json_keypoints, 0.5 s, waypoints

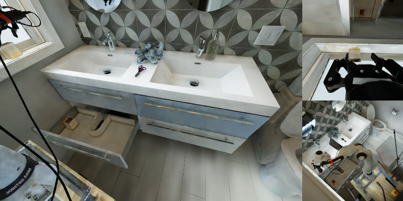R 404 578 240, -5 42 -91, -98 -17 -3, 88. Camera 122 -491 451, 61 35 -71, 45 -89 -5
{"arm": {"points": [409.7, 527.7, 348.7, 457.4, 587.1, 241.4, 351.2, 568.3, 238.1]}}

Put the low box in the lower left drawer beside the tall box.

{"arm": {"points": [420.7, 570.6, 358.1, 461.2, 636.3, 251.7, 356.2, 614.1, 252.1]}}
